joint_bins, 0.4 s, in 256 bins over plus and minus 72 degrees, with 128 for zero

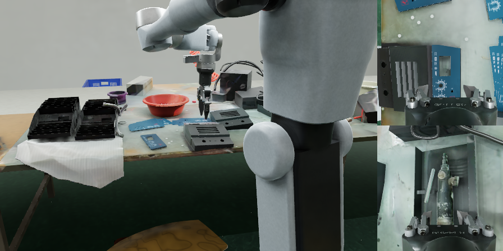R joints 52 35 -148 74 131 -29 -27, 468 -495 70, 27 32 -91, -14 -92 -37, 48. L joints -5 -80 56 -64 -166 -41 -88, 508 -23 75, -5 8 -100, 96 -29 -7, 69. Camera -522 625 449, 82 -46 -32, -49 -87 0

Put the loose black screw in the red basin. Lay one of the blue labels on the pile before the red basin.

128 128 128 129 128 128 128 121 128 128 128 128 128 128 128 169
